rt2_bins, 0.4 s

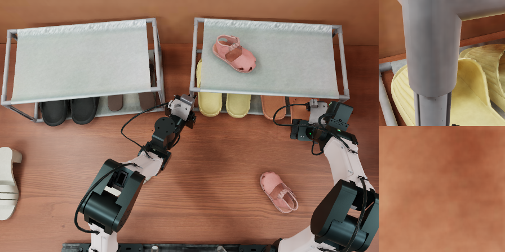R 417 -392 43, 41 -3 -91, -6 -100 0, 82. L 495 1 125, 87 -46 -14, -47 -88 0, 12. Camera 152 6 969, 28 0 -96, 1 -100 0

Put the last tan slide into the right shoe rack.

0 128 128 128 128 129 128 1 128 128 128 128 128 128 255
